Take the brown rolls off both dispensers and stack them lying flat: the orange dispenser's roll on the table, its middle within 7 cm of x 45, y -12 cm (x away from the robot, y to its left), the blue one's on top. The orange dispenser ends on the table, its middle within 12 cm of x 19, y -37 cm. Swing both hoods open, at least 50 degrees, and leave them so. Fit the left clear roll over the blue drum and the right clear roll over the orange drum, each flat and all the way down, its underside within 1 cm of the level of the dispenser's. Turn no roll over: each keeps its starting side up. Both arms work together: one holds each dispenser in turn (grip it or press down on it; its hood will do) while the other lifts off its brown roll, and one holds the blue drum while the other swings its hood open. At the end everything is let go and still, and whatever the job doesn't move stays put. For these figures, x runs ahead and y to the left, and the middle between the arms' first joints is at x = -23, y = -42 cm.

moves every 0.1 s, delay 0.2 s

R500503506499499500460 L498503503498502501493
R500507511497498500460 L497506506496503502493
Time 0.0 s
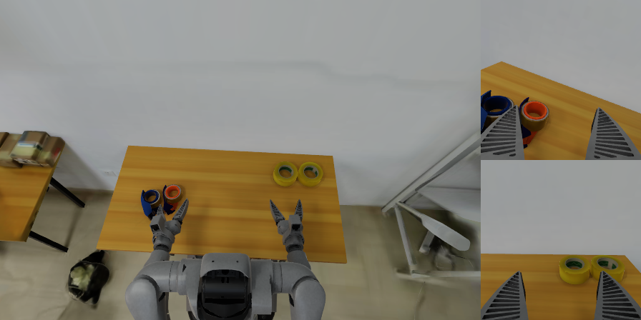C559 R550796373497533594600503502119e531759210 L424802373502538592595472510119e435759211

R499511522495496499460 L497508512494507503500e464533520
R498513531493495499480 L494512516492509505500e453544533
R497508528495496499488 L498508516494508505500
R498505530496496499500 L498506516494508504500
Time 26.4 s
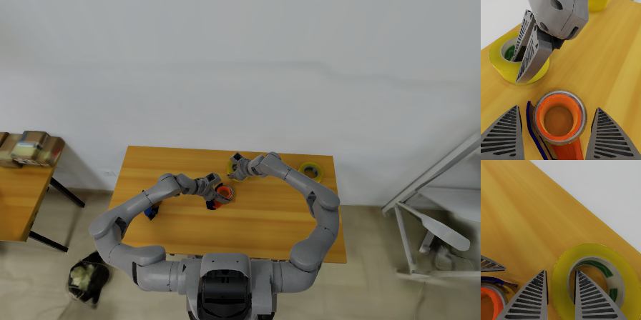C559 R488838430460585535566500575044e576758343 L480834401551582528548500412118e374744329

R520464481505501506500 L487478493
R528481473506502508500 L486479494
R529497471507503508500 L487481494
R530506469507503508500 L489482494
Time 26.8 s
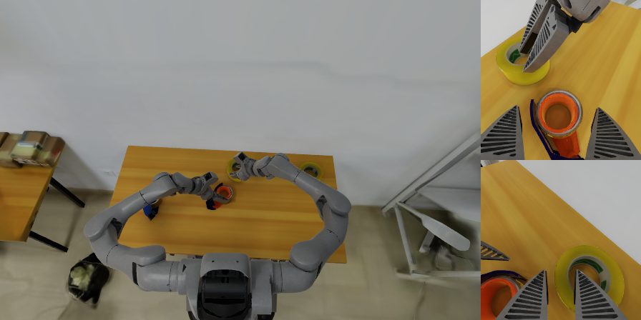C559 R492827426455580540566500575044e586756337 L477828399551581528548500412118e371741326

R521505480504502506500 L492489496
R516504476504503506500 L496496498
R514500472507504507500 L498499499e499492500
R517504463508505508500 Le499492501
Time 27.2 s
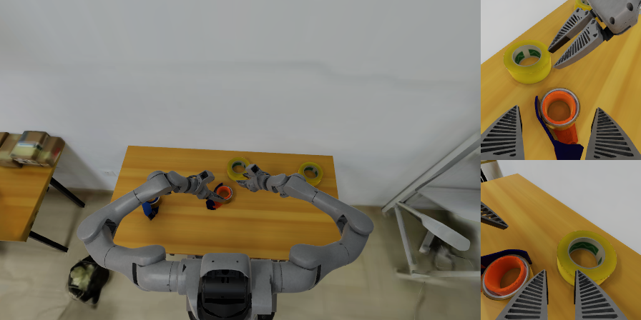C559 R500827416449572548569500573044e602756318 L474822398551581528548500412118e368737324

R513505475504503505500 L499496503
R504507472503504504500 L500498502
R495503469506506506500e508501465
R492505458505507507500e507502461
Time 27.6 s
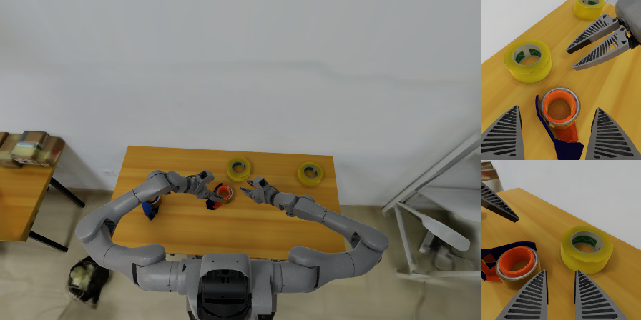C559 R505827406447562558573499568044e610753300 L473822398551582528548500412118e368735324

R495510466501504504500
R489507470502504504500
R484502472505507504500
R477504463504507505500
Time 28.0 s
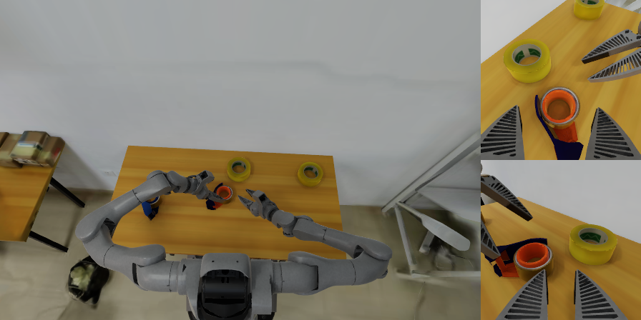C559 R503828395448554566578499562044e611754289 L473822397551582527548500412118e368735324

R482502474502504504500
R479504477502504504500
R475505477504505504500
R470508473503504505500 Le499494501
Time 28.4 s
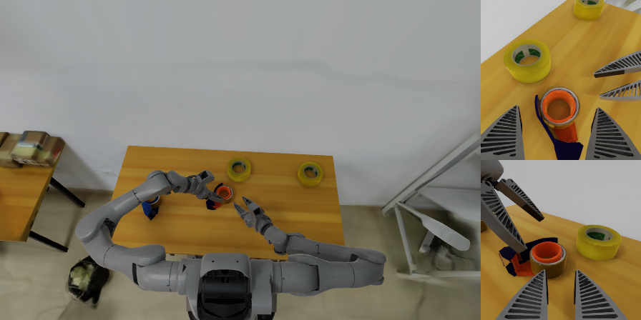C559 R497829386452547574583498555044e609761283 L473822397551582527548500412118e368735324

R478506482502503504500 Le499494501
R481506489501502503500e483523484 L499496504
R482506493e483521485
R482510490500500501500 L500502498
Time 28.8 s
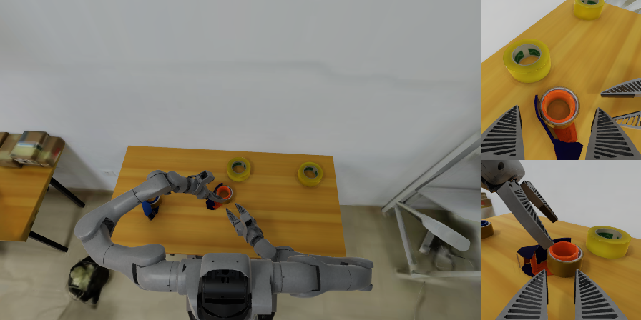C559 R488831379454541579586499551044e603771279 L473822397551582528548500412118e368734324

R485506493 L500502499
R488505495501500501500 L500502498
R491504496
R493504497
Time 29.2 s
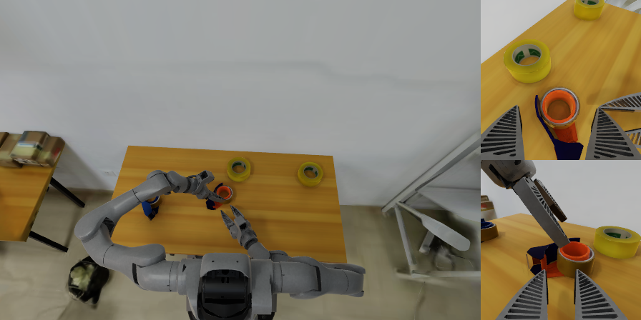C559 R481833377454539580586500550044e597778275 L473822397551582528548500412118e368734324

R494502498
R495502498501500500500e493506491
R495503497e492506489
R494505495
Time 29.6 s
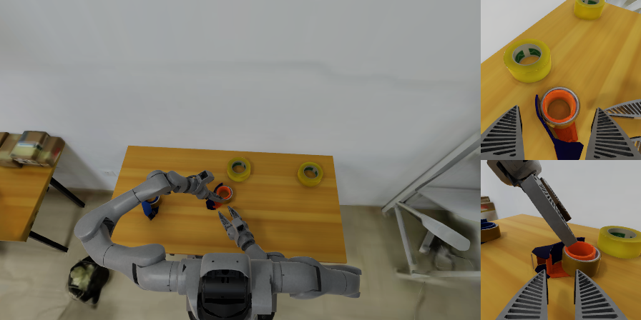C559 R479834376454538580586500550044e595780274 L473822397551582528548500412118e368733324

R495503497500500501500
R498501500
hold
hold
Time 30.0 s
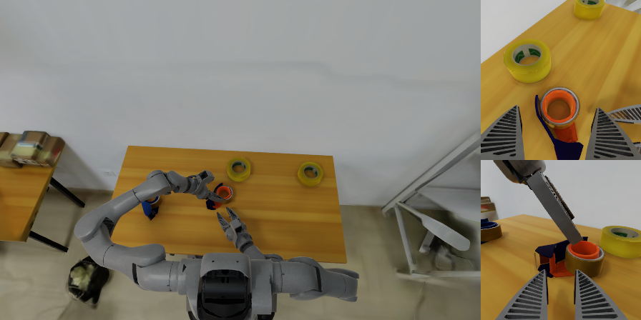C559 R477835375454537580587500550044e592782272 L473822397551582528548500412118e368733324

hold
R497501504500500500460 L502500501500498499500
R495503509500500500460 L504500501499497499500
R491506518500501499474 L510500502498494498500
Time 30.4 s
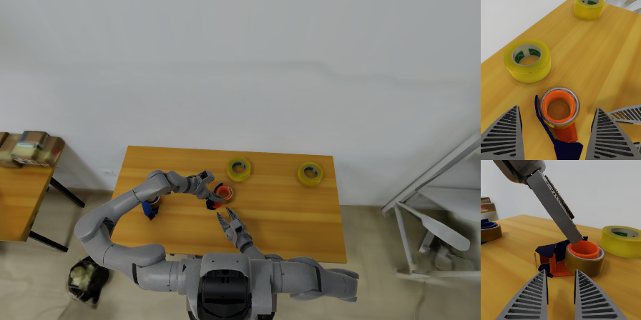C559 R477835375454537580587500550035e592782272 L474822397551582528548500412118e368734324

R488509526 L513502503497491497500
R486509529 L516504503497489496500
R486510528500501500500e475517507 L517504502496488496500
R492506518e482511501 L511504501497493497500
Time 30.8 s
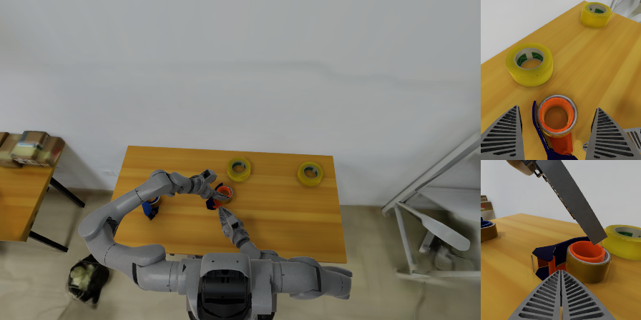C559 R473838382454537581587500549000e587787274 L478821399551580531557496418118e370737326

R496508505 L512503502498493497500e504505505
R499511502 L515502505497489496500e506508506
R500509503 L517499507497489495500
R499505501 L515500506498491495500
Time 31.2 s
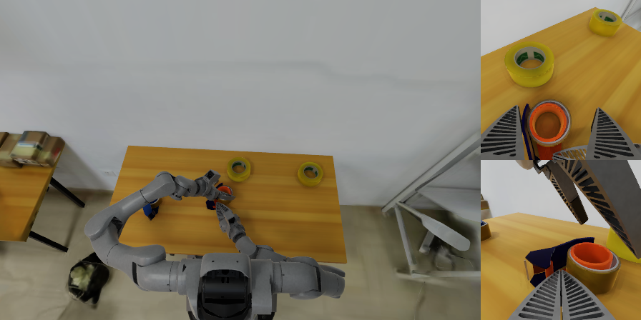C559 R470841388455538581587500549000e581790276 L484823399550579534567489426118e372741328

R499503500 L513501503498492496500
R499502499 L508501501498495498500
L507502500499497498500
R499501499 L506502501499496498500
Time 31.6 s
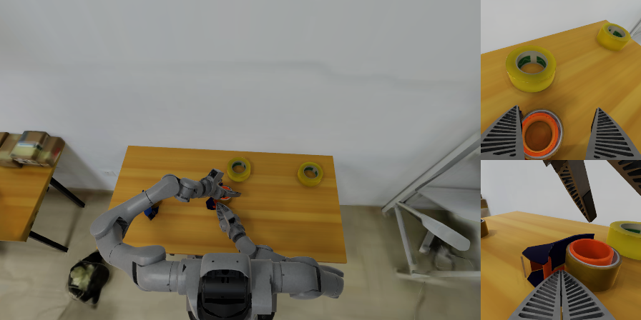C559 R470843388455538581587500548000e580791276 L489822401550578538574484435118e374745329

R499502499 L506502501498496498500
R500502499 L507501500498497498500
R500502499 L506502501499496498500
R500503499 L506503500499496498500
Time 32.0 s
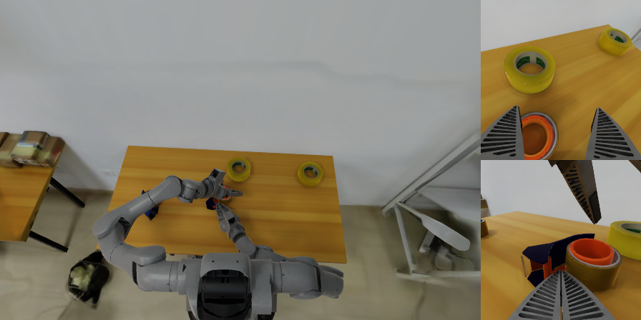C559 R470843388455537581587500548000e580791276 L491822401550577539577481439118e376747330

R500503499 L506502498499497499500
R500503499 L504501499
R500503499 L502501499
R500503499
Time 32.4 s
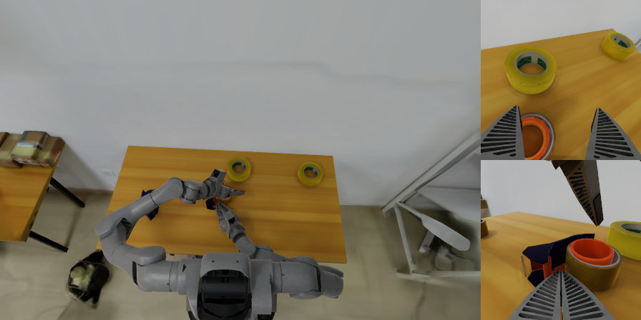C559 R470843388455537581587500548000e580791276 L493822402549577541580479443118e377749330

R500503499
R501503499
R501503499
R500503499
R500503499
R501502499
R501502499
R501503499
R501503499
R501502499
R501503499 L502502503
R501503499 L503505505
R501503499 L506510506499499499500
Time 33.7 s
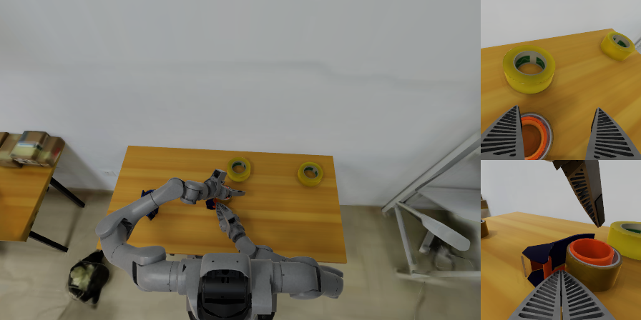C559 R470844389455537581587500548000e580791276 L493823402550577541580479444118e377750330

R501503499 L506513507499498500500
R501503499 L505514504
R501503499 L503514500
R501503499 L499509499
